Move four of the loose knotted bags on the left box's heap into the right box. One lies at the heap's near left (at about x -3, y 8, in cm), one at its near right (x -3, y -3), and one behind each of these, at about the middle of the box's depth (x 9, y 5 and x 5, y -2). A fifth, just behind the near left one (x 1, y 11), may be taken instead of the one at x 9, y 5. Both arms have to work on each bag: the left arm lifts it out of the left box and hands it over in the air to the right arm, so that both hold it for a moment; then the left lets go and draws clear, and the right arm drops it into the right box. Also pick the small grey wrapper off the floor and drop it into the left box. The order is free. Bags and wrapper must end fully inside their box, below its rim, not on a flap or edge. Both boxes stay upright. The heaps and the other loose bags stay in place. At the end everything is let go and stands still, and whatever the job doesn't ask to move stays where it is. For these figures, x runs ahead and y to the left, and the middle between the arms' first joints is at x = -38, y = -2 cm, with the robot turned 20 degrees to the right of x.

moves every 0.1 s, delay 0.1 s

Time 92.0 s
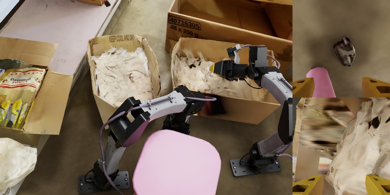C560 R570739426417542536553580529043 L529772359494597476591496459049

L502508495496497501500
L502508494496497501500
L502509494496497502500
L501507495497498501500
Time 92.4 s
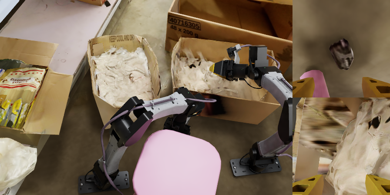C560 R570739426417542536553580529043 L529775358493596473592495461049

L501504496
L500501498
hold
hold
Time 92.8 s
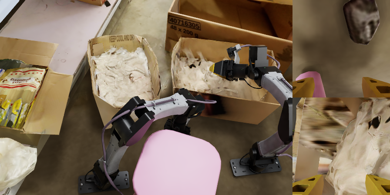C560 R570739426417542536553580529043 L529775357493596472592495462049

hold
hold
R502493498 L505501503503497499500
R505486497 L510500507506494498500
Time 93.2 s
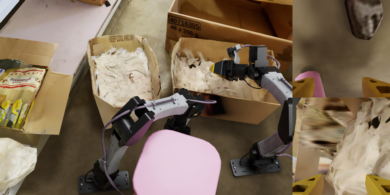C560 R570739426417542536553580529043 L530776358494596472592495462049

R508476495 L516500512510490497500
R512462498504499500500 L519500516513487496500
R513449500508499500500 L520504520517484496500
R512444499510498501500 L518507521518482496500
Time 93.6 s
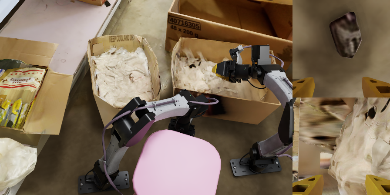C560 R573735423418546534554581522043 L538778361504598483595491472049

R511445496510497501500 L511511516514486499500
R511448495509497501500 L505513512509490500500
R507460498509497501500 L500509509506494501500
R506462498509497501500 L497509506504497502500
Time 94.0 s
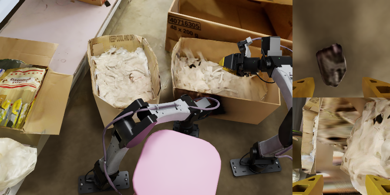C560 R577723422418545535554581524043 L542782365509599493598490482049

R505465496507497501500 L497509505503499503500
R506464496507497501500 L498509505503499502500
R504469497507498501500 L498508504503500502500
R504473498507498501500 L498505503503500502500
